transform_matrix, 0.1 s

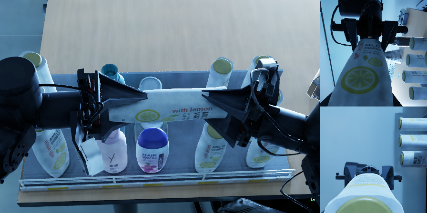R 336 -98 337, 35 94 0, -1 0 -100, 43. L 332 8 339, 7 -100 -1, 0 1 -100, 51. Camera 5 1 872, 52 -4 -85, -1 -100 4
right matrix: 0.937 -0.014 0.349 0.336 -0.349 0.002 0.937 -0.098 -0.014 -1.000 -0.003 0.337; gripper: 0.043
left matrix: -0.997 -0.001 0.071 0.332 -0.071 0.007 -0.997 0.008 0.001 -1.000 -0.008 0.339; gripper: 0.051

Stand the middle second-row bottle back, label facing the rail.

right matrix: 0.937 -0.012 0.349 0.336 -0.349 0.002 0.937 -0.098 -0.012 -1.000 -0.002 0.337; gripper: 0.000
left matrix: -0.997 0.001 0.071 0.332 -0.071 0.008 -0.997 0.008 -0.001 -1.000 -0.008 0.339; gripper: 0.018
